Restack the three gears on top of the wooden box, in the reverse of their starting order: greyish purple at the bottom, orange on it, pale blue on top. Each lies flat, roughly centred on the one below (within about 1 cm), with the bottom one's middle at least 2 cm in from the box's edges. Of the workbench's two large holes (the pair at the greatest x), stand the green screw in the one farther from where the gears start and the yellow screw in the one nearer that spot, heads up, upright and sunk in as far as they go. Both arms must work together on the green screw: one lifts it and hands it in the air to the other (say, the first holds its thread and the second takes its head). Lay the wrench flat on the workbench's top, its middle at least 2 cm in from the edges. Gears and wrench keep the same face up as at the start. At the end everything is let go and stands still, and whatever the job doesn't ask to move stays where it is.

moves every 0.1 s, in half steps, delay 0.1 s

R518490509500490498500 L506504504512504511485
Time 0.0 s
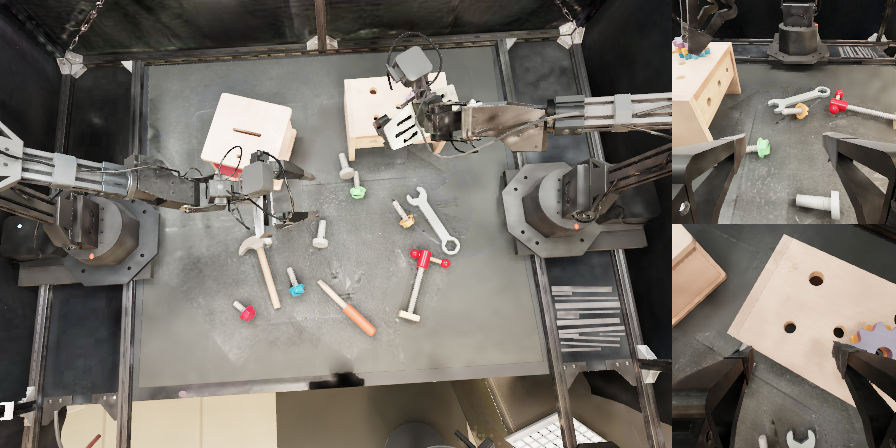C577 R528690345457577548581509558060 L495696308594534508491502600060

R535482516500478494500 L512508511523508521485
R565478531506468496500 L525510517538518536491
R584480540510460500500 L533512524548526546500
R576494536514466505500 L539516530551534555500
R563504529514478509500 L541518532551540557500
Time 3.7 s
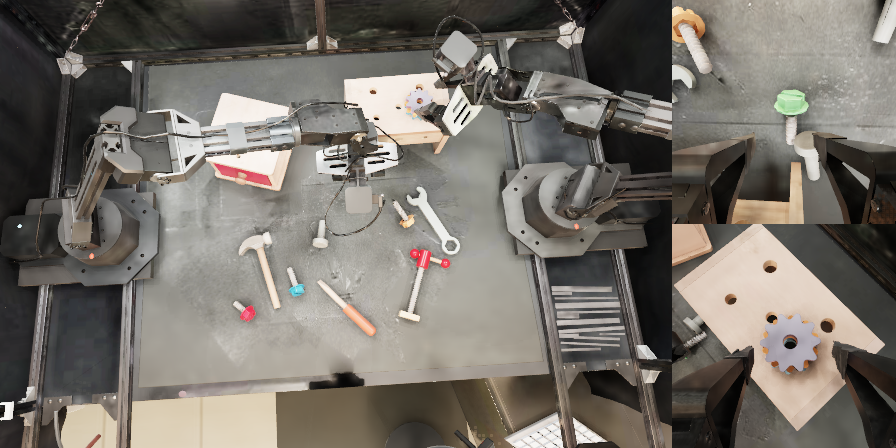C577 R547689353445573541559499581060 L514720324508599493599492507045

R494528502494500492500 L496540490498500506500
R492528502494500492500 L496550492498500508500
R486516507496502494500 L494560492498500510500
R481504513 L494560492497500512500
R483496511 L496552498498500510500
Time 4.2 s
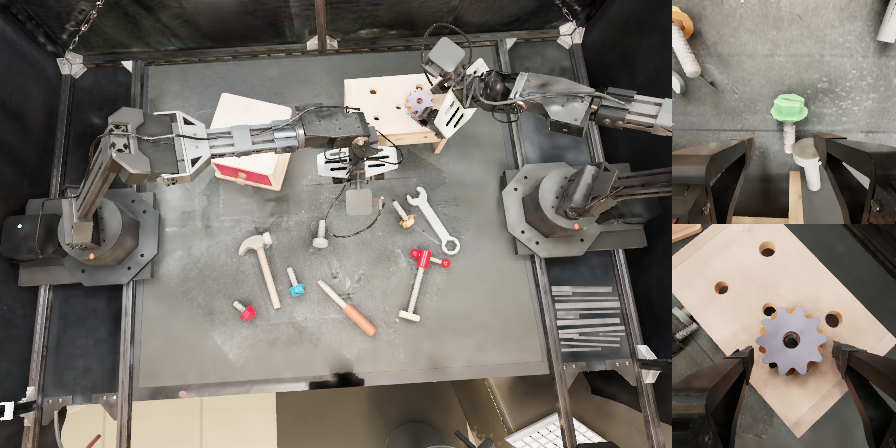C577 R545695354450578538559498581060 L513726324505600492600495507045

R488494505 L500544504498498508500
R492492504 L500532504
R492492504 L500522502
R492492504 L500518502
R492490504 L500518502
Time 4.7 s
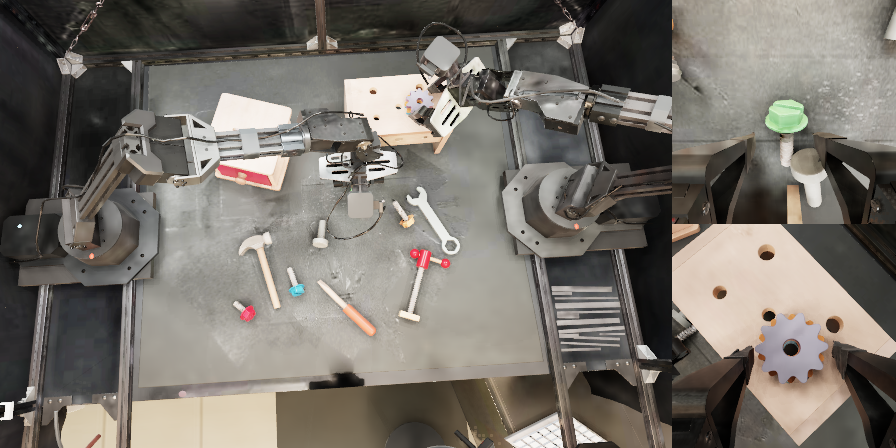C577 R545695354451578539559498581060 L513729324503600492600498507045

R494492502 L500516502
R498496502 L500516502
L500514500
L500510500
hold
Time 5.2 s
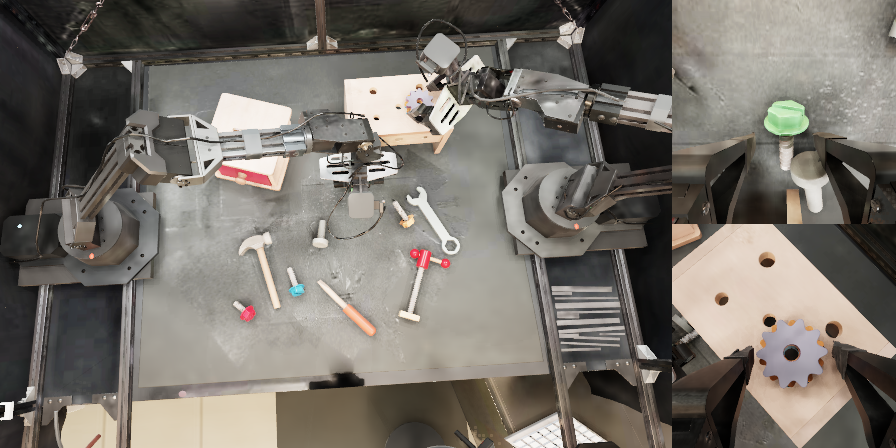C577 R544694355450577539559498580060 L513731324502600491600499508045

hold
hold
hold
R500500500500500500486 L500498502500500500460
R500500498500498500486 L500500500500500500460
R500500500500500500492 L500502500500500500471
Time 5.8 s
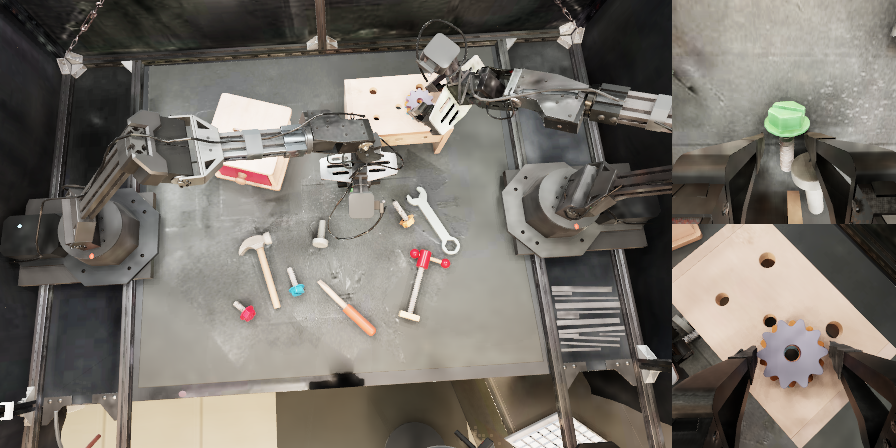C577 R544694354450577539559498581055 L513731324502600491600499508010

R500500500500500500493 L500500500500500500491
R500500500500500500493 L500500500500500500492
L500500500500500500492
L500500500500500500492
L506492500
L512484499
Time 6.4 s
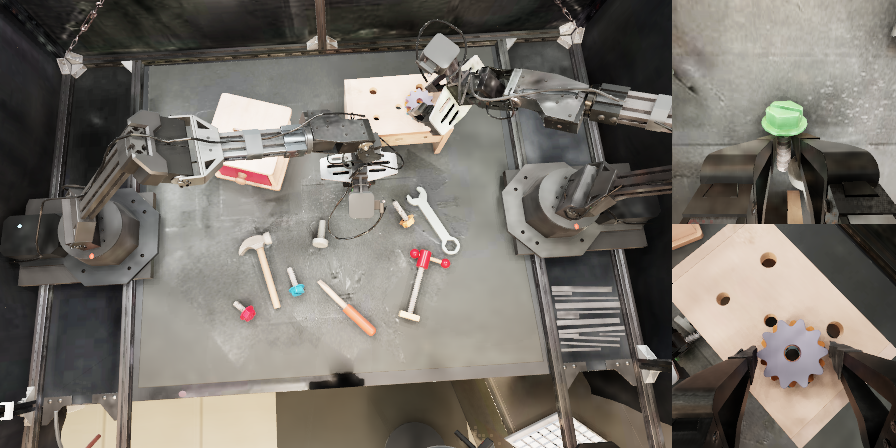C577 R544694354450577539559498581055 L514731324502600491600499508009

L510466498
L508450498
R496482498502498504490 L495434488502490492492
R492464498506498510490 L487422481505480482492
R458458494506492508490 L468414462506460466492
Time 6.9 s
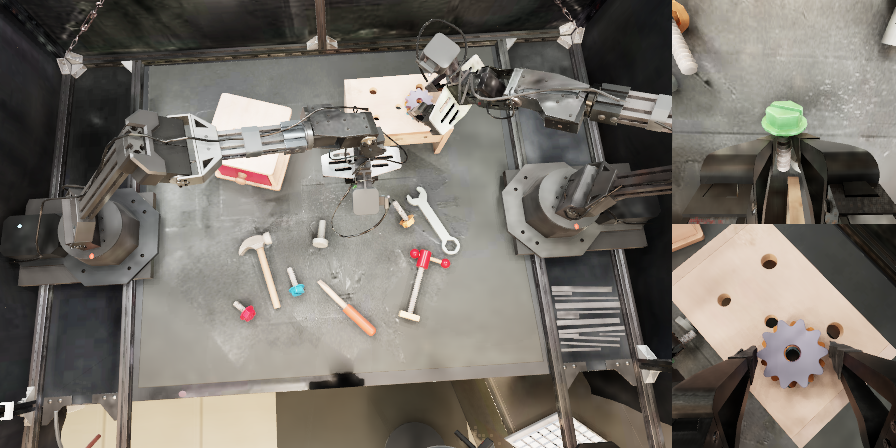C577 R544692355448576539559499581055 L513723324505600492599496516009

R427466486504484504490 L453416446506446456492
R385474479500476500490 L443422433498440450492
R361482473498474498490 L439426431492438448492
R347488473498474498490 L437434435482438447492
R343496471500474496490 L437438437477442445492
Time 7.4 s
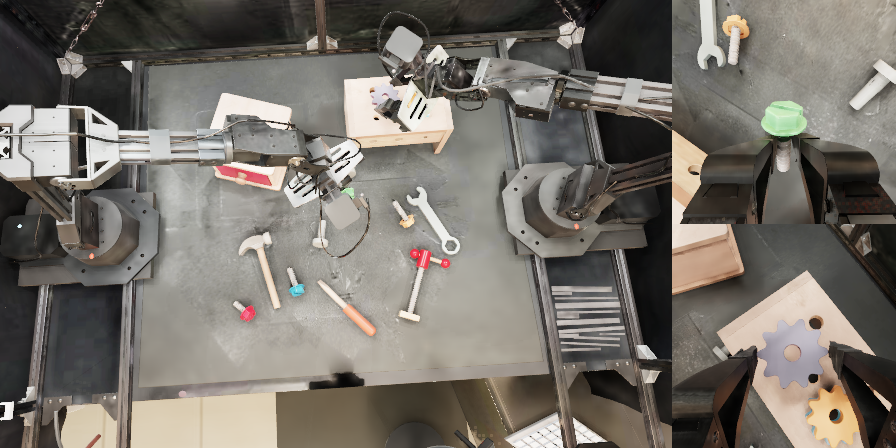C577 R520687352442575532547498588055 L503706312542591500572467561009

R343506473500476496490 L437442437469446446492
R343512471498476498490 L437444439463448446492
R345520471498478498490 L435450437454456448492
R347526471498480498490 L437454439450460448492
R361528471498482500490 L441458441446468451492
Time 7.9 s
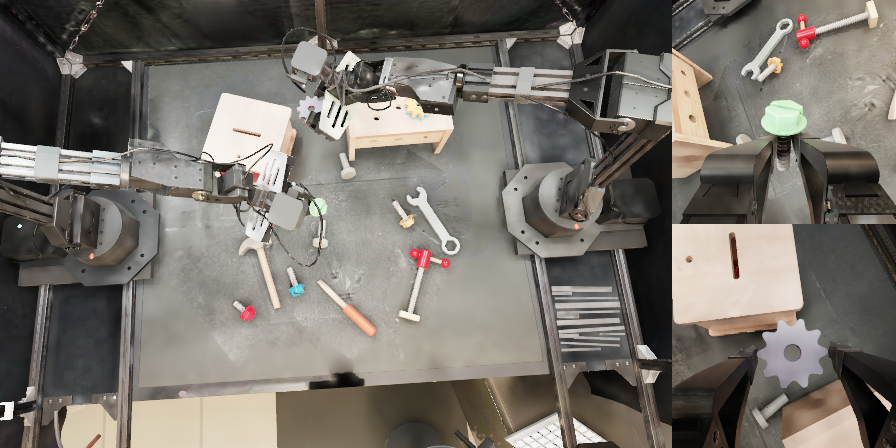C577 R485692349441578522531498595055 L491691300576565500523474594009

R375528472500484500490 L443462443448474455492
R401518477500488502490 L452476454457482468492
R421510478500490502490 L462486466465486476492
R455494484500494504490 L477500479480494489492
R480484489 L489510487494498496492
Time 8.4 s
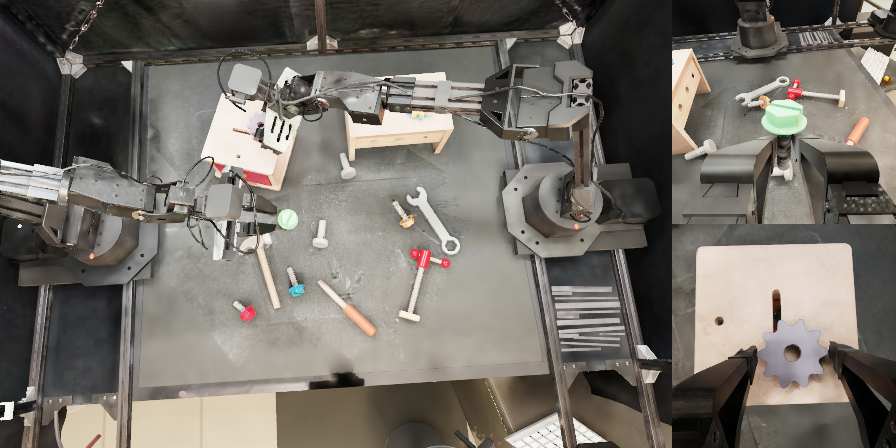C577 R465700346440579516524498597054 L482682292591542495505502600009

R492476492 L494516494
R494478490 L496518494
R496478492 L496518494
R496476490 L496518492504504504492
R496478492 L498516494504504504492
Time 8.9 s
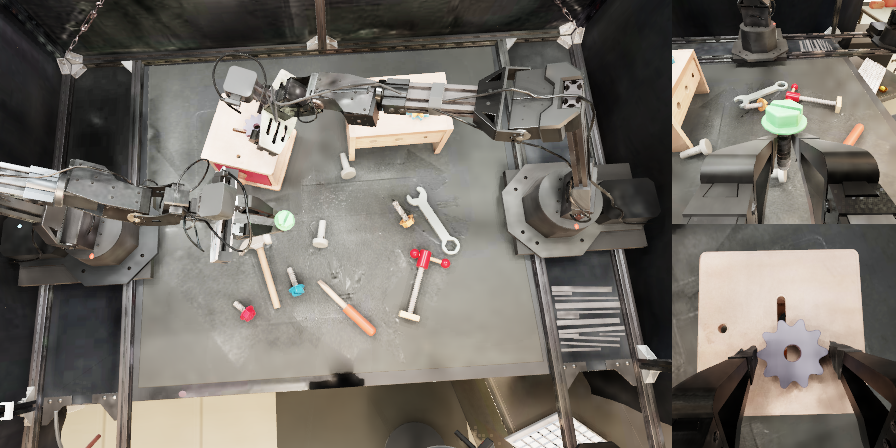C577 R464700346440578516524498597054 L481683291591541495505503600009

R496480492 L498512496
R500480496 L498508498
R500484498
R500488502
R502496502
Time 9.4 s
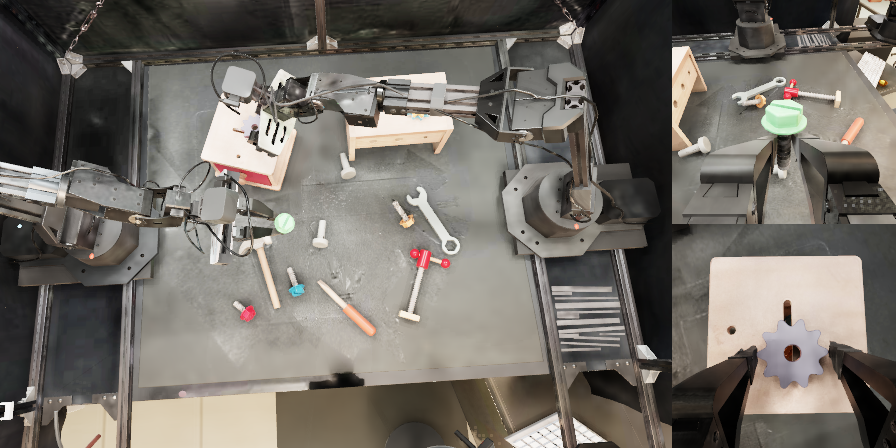C577 R464698345439578516523498597054 L481684291590543494506501600009

hold
hold
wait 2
R500510500
R502520500
R504526500
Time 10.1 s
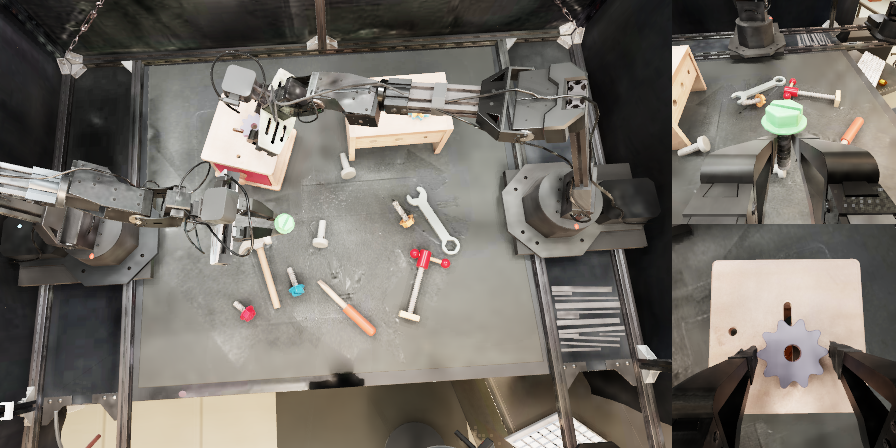C577 R464698345438577516523498597054 L481684291590543494506501600009

R504534496
R506538496
R504540494
R504534496
R504528496
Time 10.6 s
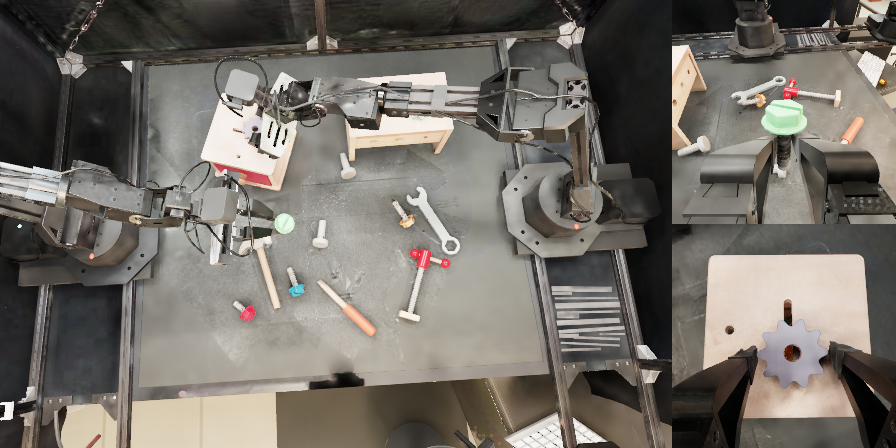C577 R464700345437576516523498597054 L481684291590543494506501600009

R504530496498500494490
R504530496498500494490
R504530496498500494514
R504528496498500494506
R504524496498500496505
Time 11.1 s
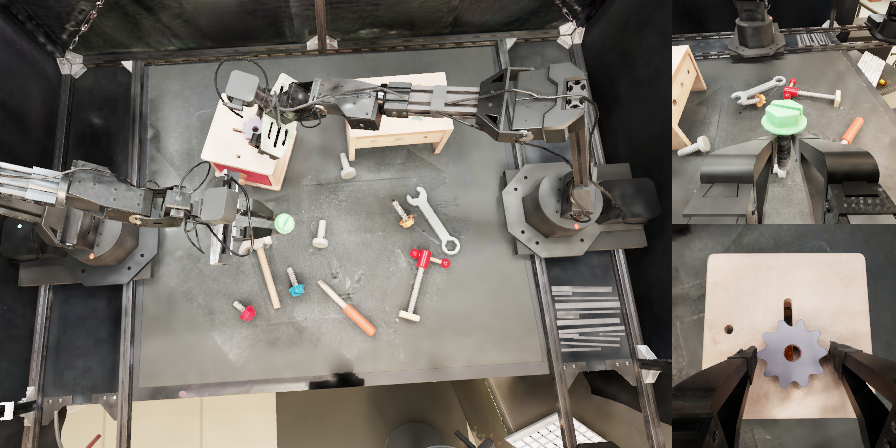C577 R464702345438576516522498597059 L481684291590543494506501600009

R504516496
R502512496
R500504498
R500488498
R502468498
R522456503
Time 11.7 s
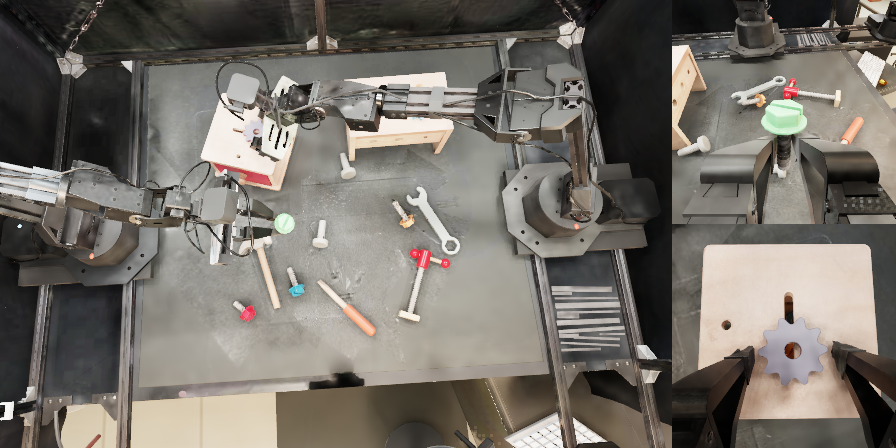C577 R465703344439578515523498597059 L481684291590543494506501600009

R542444508
R579434516
R609436523502498506500
R629440530502500506500
R641448535502502506500
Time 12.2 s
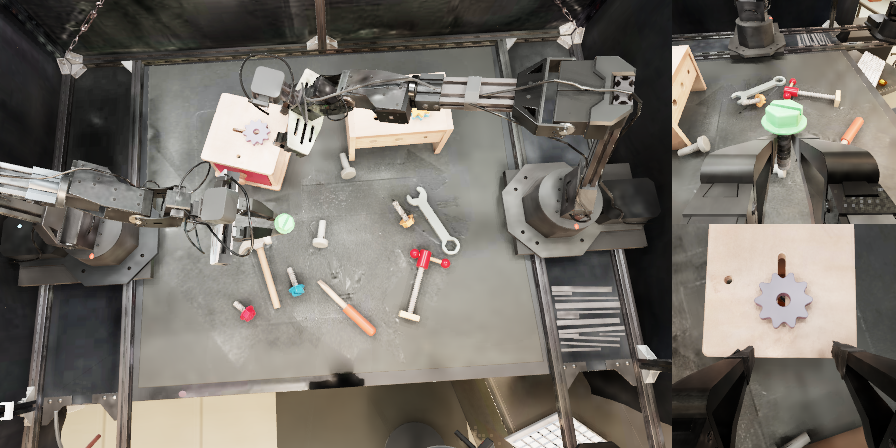C577 R482695345439578514520498598059 L481684291590543494506501600009

R643458529502504506500
R645466527502506506500
R645478525502508506500
R647488525502510506500
R645498527504514506500
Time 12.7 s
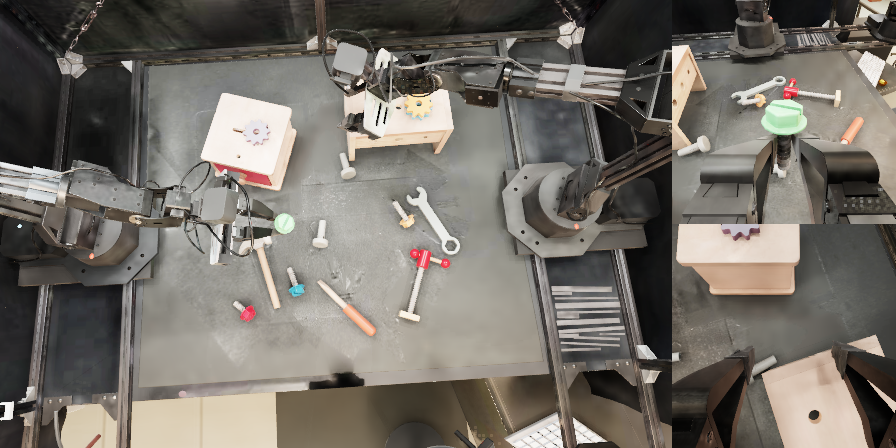C577 R514689349437576517523498597059 L481684291590543494506501600009

R647506527504516504500
R631512524502518504500
R617514522502520502500
R593516516502516502500
R575516514502514500500
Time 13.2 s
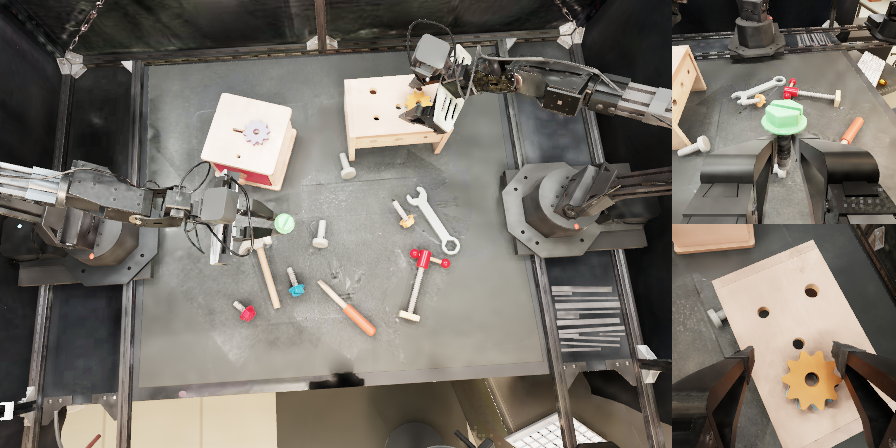C577 R541690352437573526534496594059 L481684291590543494506501600009

R544514510500508500500
R520512507
R508510504
R504508504
R504508506
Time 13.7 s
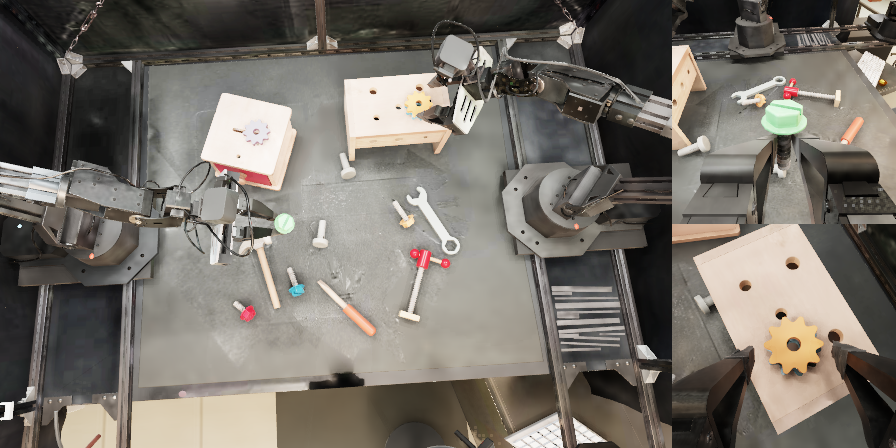C577 R546690353437572529537496593059 L481684291590543494506501600009

R504508504
R502506504
R500504502
hold
hold
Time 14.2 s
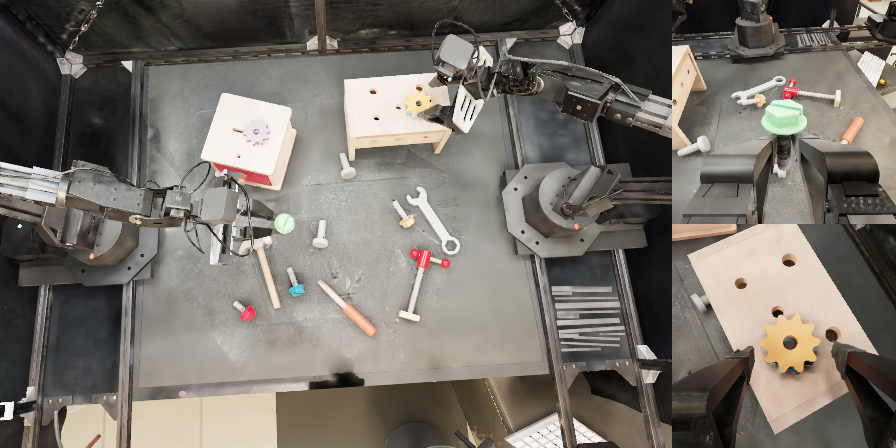C577 R547691354438573529538496593059 L481684291590543494506501600009

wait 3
R500510500498500496500
R500524500494500494500
R496528500492500492500
R492526502494500494500
R486514503496498496500
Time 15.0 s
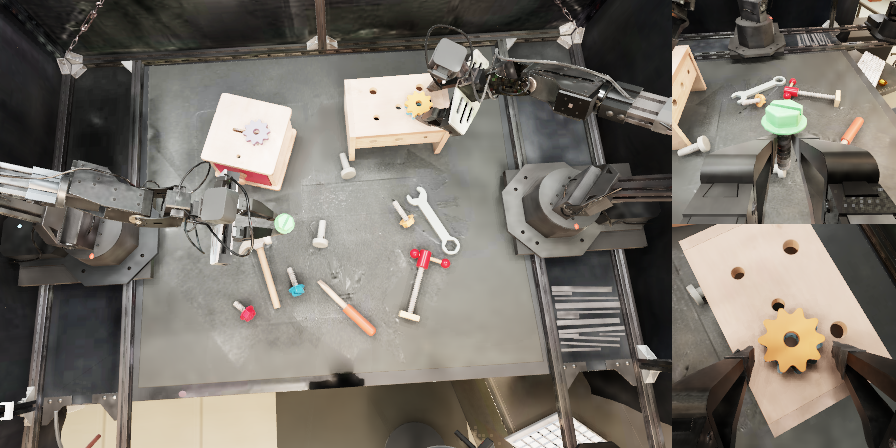C577 R547697354442577526537497593059 L481684291590543494506501600009

R478500507
R480492507
R486492503
R490490502
R492488500
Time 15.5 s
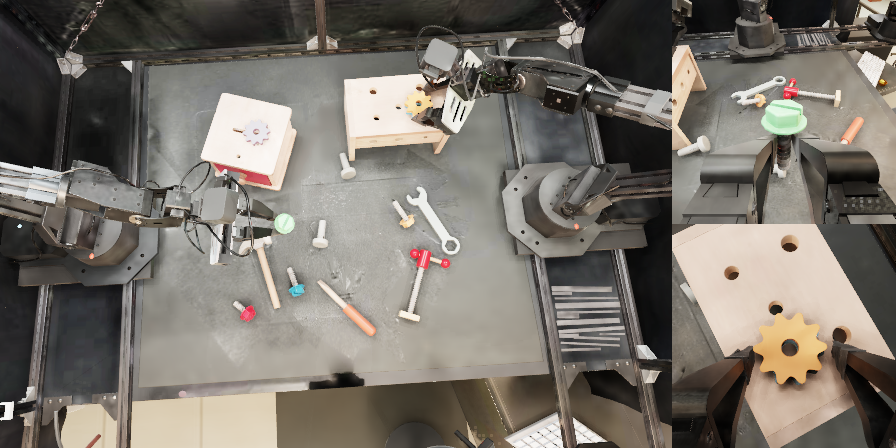C577 R545698355443578525537498593059 L481684291590543494506501600009

R492488500
R492488500
R494490500
R496494498
R498496500
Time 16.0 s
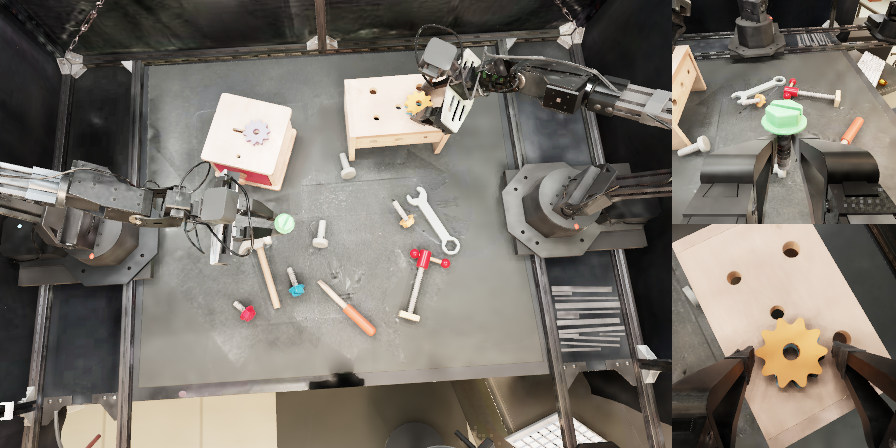C577 R544697355442578525537498593059 L481684291590543494506501600009

hold
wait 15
R500500500500500498487
R500500500500500498487
R500500500500500500492
R500502500500500500492
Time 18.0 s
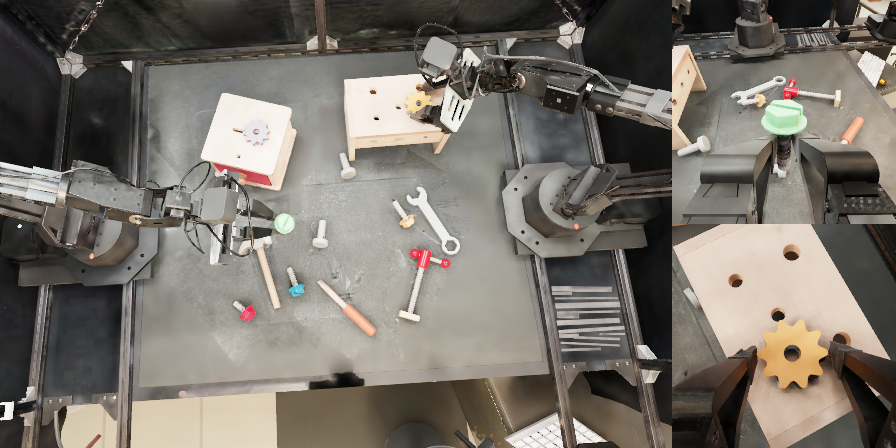C577 R544697355442577525537498593055 L481684291590543494506501600009

R502502500500500500492
R498484500504498504490
R494464498506498508490
R460460492504492508490
R428462489502488504490
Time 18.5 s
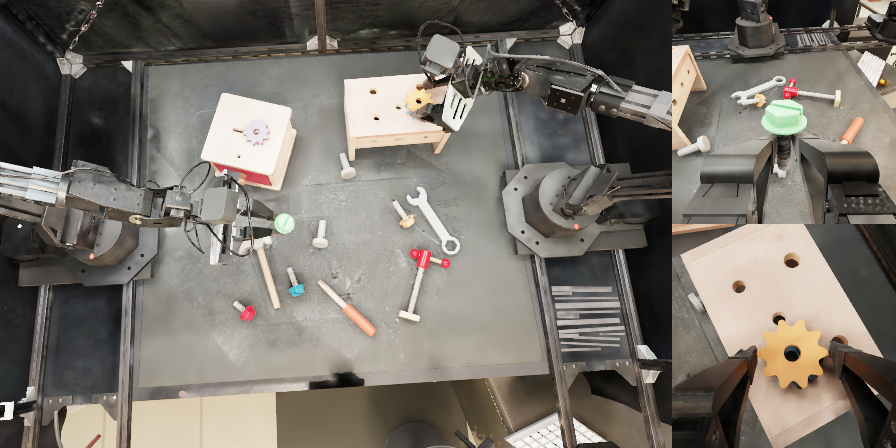C577 R542692355439575526536497593055 L481684291590543494506501600009

R389470481498484500490
R365474478498480496490
R351480475498482496490
R345484477498486496490
R345496477498490496490
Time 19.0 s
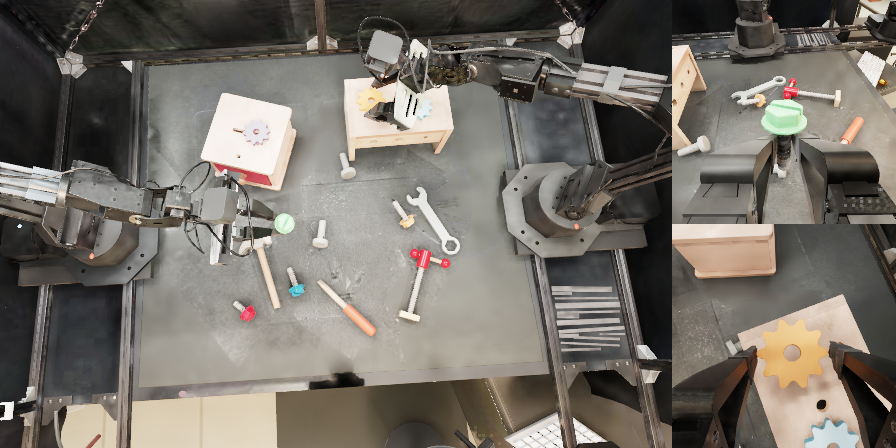C577 R513687351438576517524499597055 L481684291590543494506501600009

R345502479500492498490
R347512477
R349520479502496498490
R361522479
R375522482502500500490
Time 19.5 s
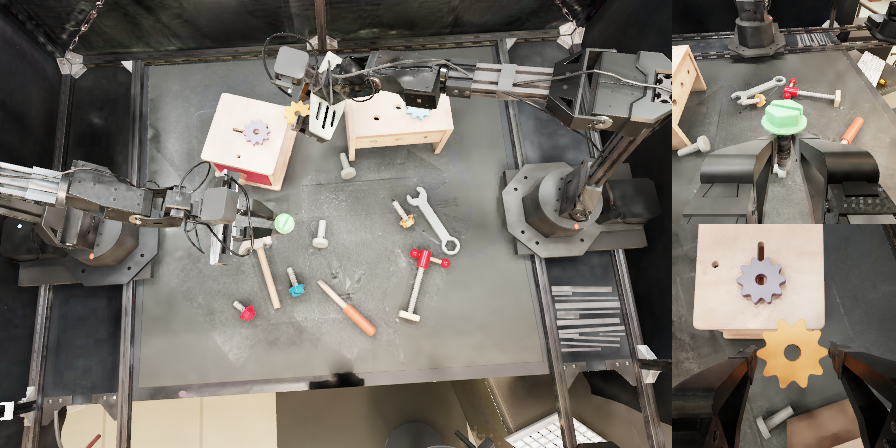C577 R480692346439578514521499598055 L481684291590543494506501600009

R401514485
R420506490502504502490
R454494494
R480484497
R494480500
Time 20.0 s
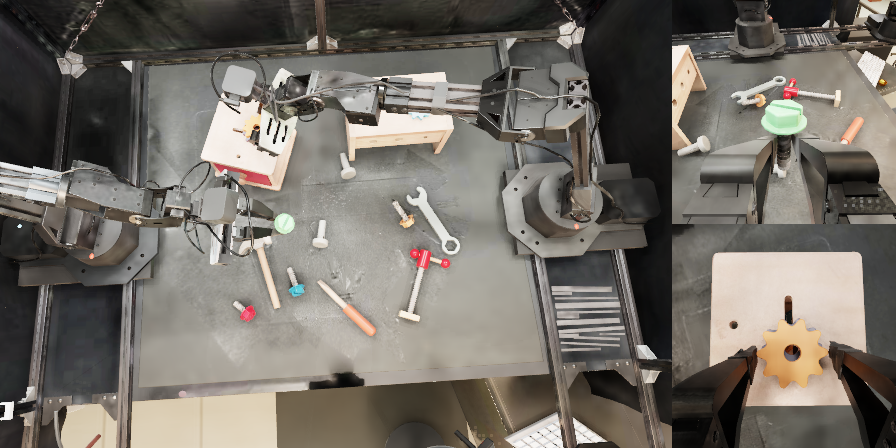C577 R465697344441579515522498597055 L481684291590543494506501600009

R498480500
R498482500
R498482500
R498482500
R498482500
R498486498
R500486498
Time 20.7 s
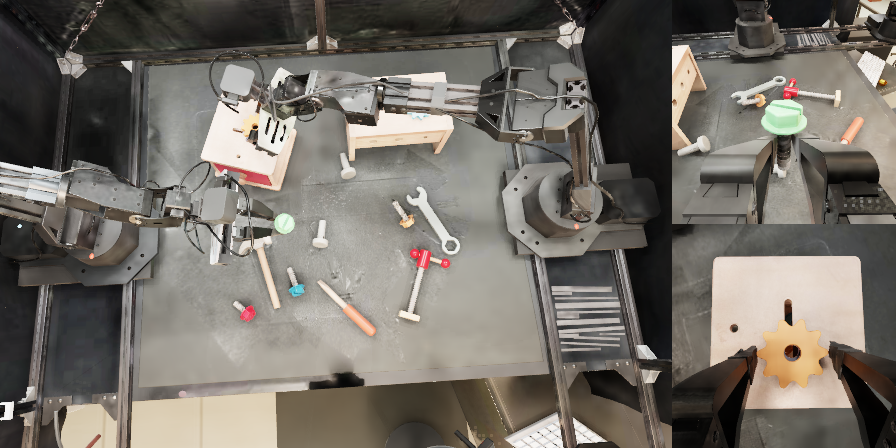C577 R464697344440579515523498597055 L481684291590543494506501600009

R500488500
R500490500
R500494500
R500496500
hold
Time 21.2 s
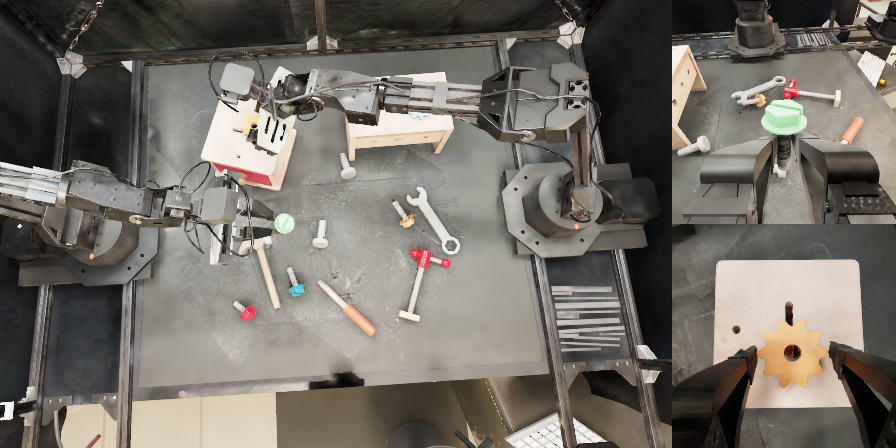C577 R464695344440578516523498597055 L481684291590543494506501600009

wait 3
R500508502
R500516498
R500522498
R502532498
R504538498
R504542496
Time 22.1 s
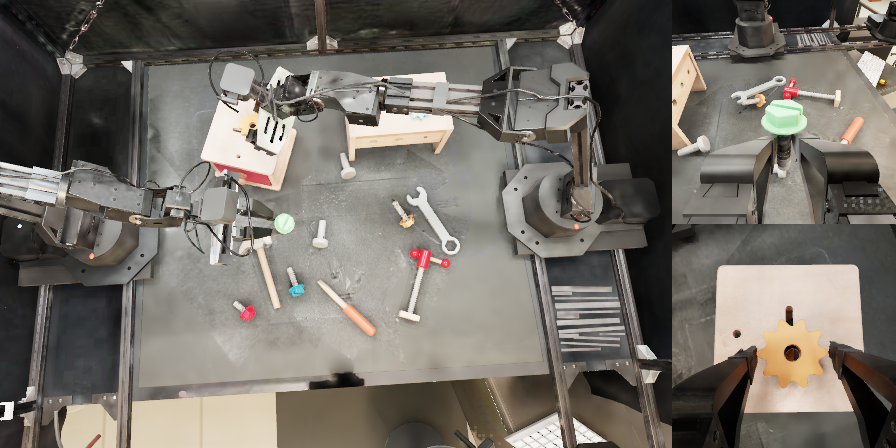C577 R463696344438576516523498597055 L481684291590543494506501600009

R506540498
R506536496
R506534498
R506532498
R506532498498500494514
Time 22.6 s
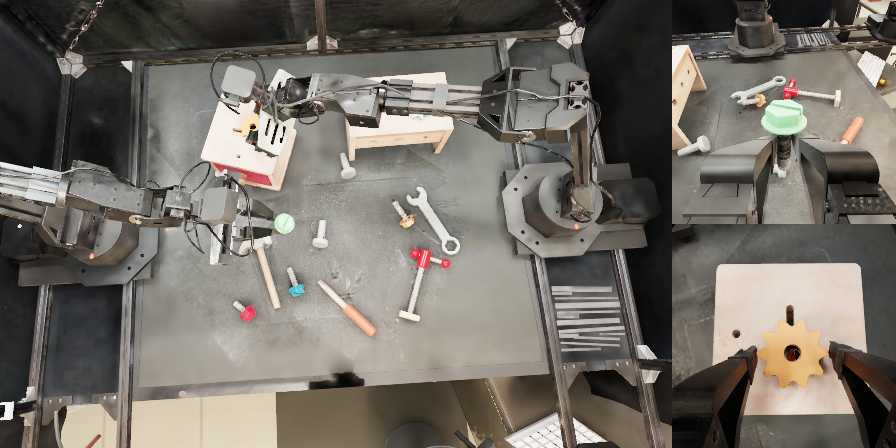C577 R463697344437576516523498597055 L481684291590543494506501600009

R506532498498500494506
R504528498
R504520500
R502512500
R502506500
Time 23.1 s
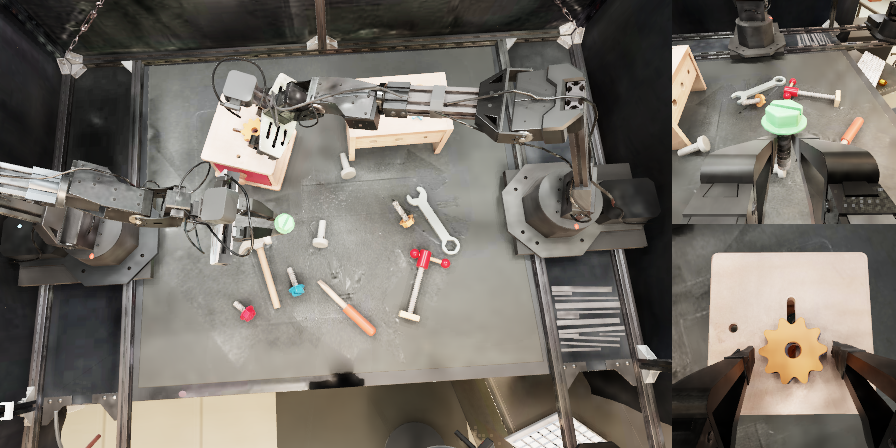C577 R464700344439578516523498597059 L481684291590543494506501600009

R502486502
R502464502
R522452507
R539440512502498504500
R579438518502498506500
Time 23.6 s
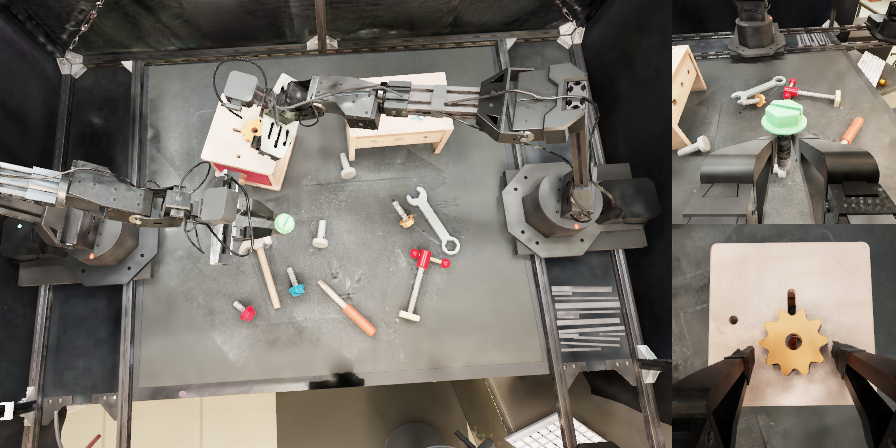C577 R467698343441579514522499598059 L481684291590543494506501600009

R613444525502498506500
R635452530502500508500
R641460531502502508500
R643470527502504506500
R645480525502506506500
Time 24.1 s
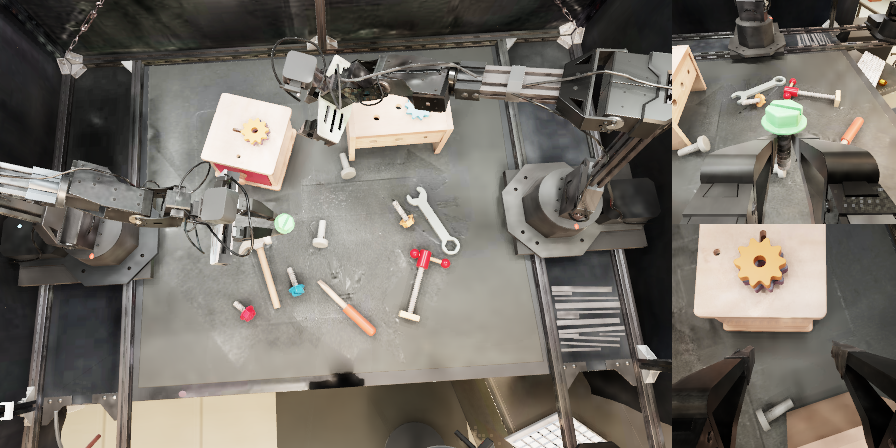C577 R495690347438577514521498598059 L481684291590543494506501600009

R647490523502508506500
R647498523502510504500
R645510525502514504500
R643518525502518504500
R629522522502518502500
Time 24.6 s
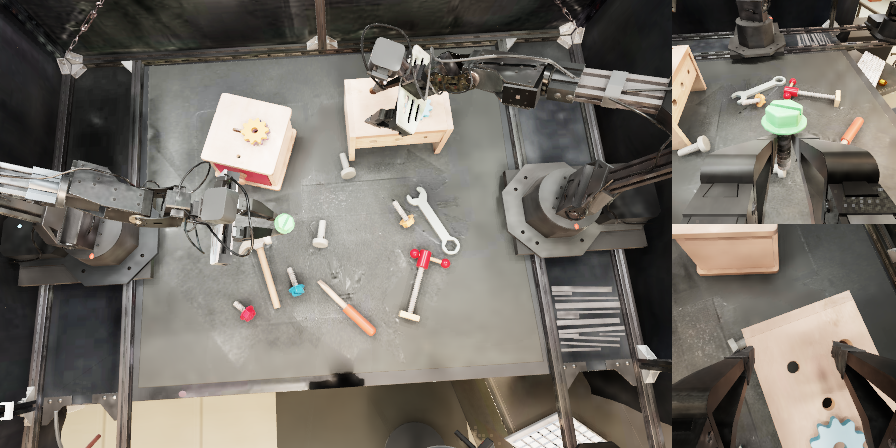C577 R527689351436574521528497596059 L481684291590543494506501600009

R617526520502518500500
R591524514502516500500
R574522512502514500500
R542516508500508500500
R520514507
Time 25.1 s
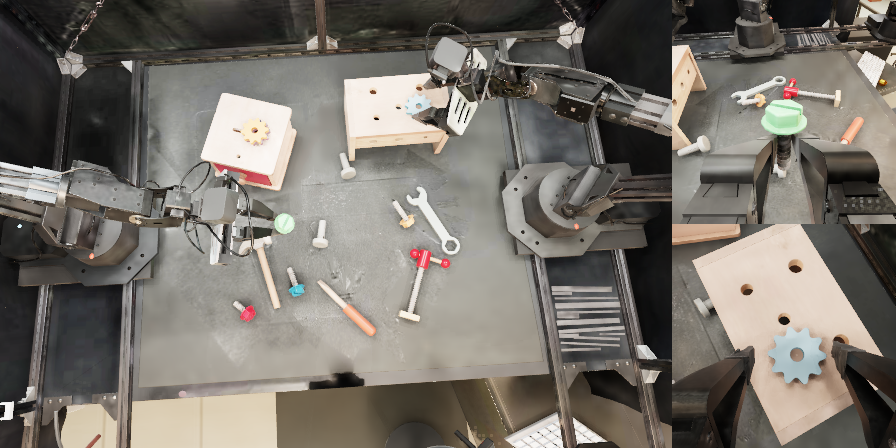C577 R546692353437572530538496592059 L481684291590543494506501600009

R506512504
R504510504
R504510502
R504510502
R502508502
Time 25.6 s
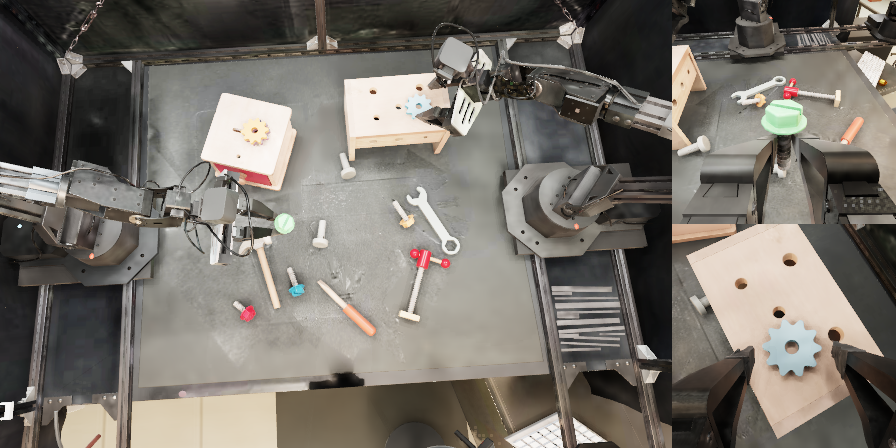C577 R546692353437572530539496592059 L481684291590543494506501600009

R502508502
R502506500
hold
hold
hold
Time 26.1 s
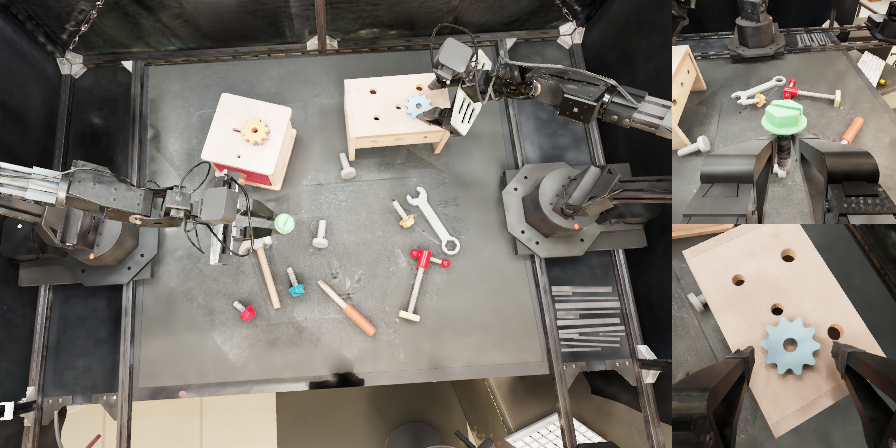C577 R547693354438573529539496592059 L481684291590543494506501600009

hold
R502510500498500496500
R502518498496500494500
R502524500494500494500
R500526500494502494500
R496522502494502494500
R490514502
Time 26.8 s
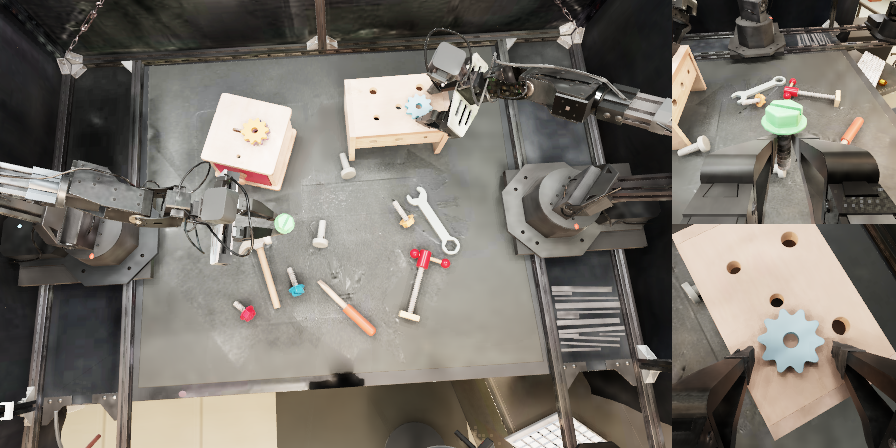C577 R547699354442577527539497592059 L481684291590543494506501600009

R484506505498498498500
R480502505
R486502503
R490502500
R492502498
